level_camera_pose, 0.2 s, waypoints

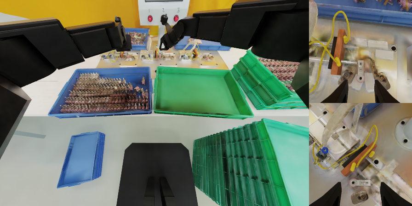R 57 292 571, -47 75 46, 69 0 72, 46. L -176 299 552, -7 76 64, 99 0 11, 30. Base. Camera 379, 0 87 50, 100 0 0
R514573393453575546569500572046 L456575388493576564599500511030 B500500500

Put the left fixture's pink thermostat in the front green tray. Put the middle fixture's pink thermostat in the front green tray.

R515575392453575546569500572047 L456576388493576564599500510030
